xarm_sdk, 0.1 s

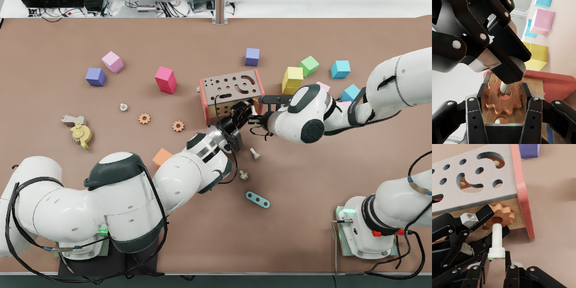R 364 -128 118, 51 30 -80, 15 -95 -26, 25. L 421 -115 117, 66 -75 7, -12 -19 -98, 51. Camera -87 27 1040, 35 0 -94, 0 -100 0
right.set_servo_cartesian([364.1, -127.6, 118.5, -162.0, -32.4, -0.7])
right.set_gripper_position(242)
left.set_servo_cartesian([420.7, -114.9, 117.0, -86.1, -12.1, -139.5])
left.set_gripper_position(491)

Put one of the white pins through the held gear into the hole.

right.set_servo_cartesian([372.9, -125.4, 118.7, -161.9, -32.5, -1.1])
right.set_gripper_position(0)
left.set_servo_cartesian([420.6, -114.9, 117.0, -86.1, -12.0, -139.5])
left.set_gripper_position(103)
